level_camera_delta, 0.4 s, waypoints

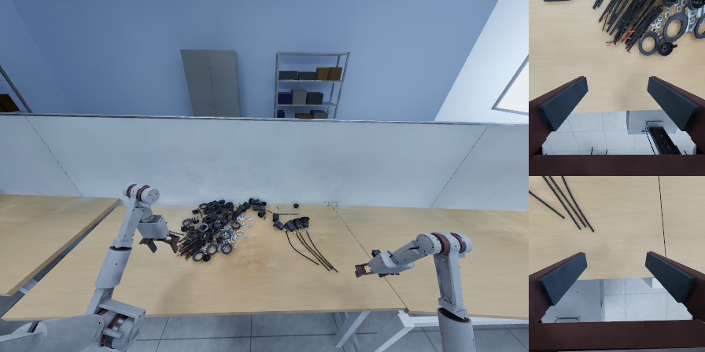R 399 654 342, 1 96 27, 100 -1 1, 78. L -397 631 420, 1 100 2, 100 -1 -2, 78. Base. Head 0 32. Camera 773, 1 53 85, 100 -1 0

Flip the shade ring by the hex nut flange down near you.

L500500500 B519502501
